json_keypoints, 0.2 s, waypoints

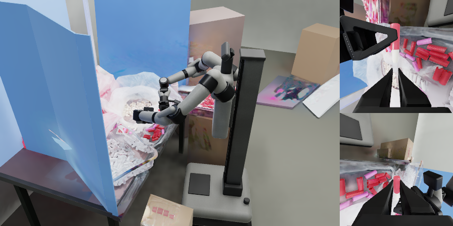R 341 -50 134, -14 79 -60, 0 61 79, 14. L 418 -43 131, -16 -77 -61, 0 62 -78, 13. Camera 78 1514 1246, 12 -82 -56, -99 -14 0
{"right": {"points": [358.2, -144.1, 205.8, 341.1, -60.1, 120.2, 341.1, -39.4, 147.3]}, "left": {"points": [436.7, 49.7, 204.9, 417.9, -32.9, 118.4, 418.0, -53.2, 143.9]}}

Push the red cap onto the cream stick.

{"right": {"points": [358.6, -146.2, 204.7, 342.0, -58.4, 124.1, 342.1, -46.1, 139.9]}, "left": {"points": [436.7, 49.8, 204.9, 417.9, -36.8, 123.4, 417.9, -49.2, 139.0]}}
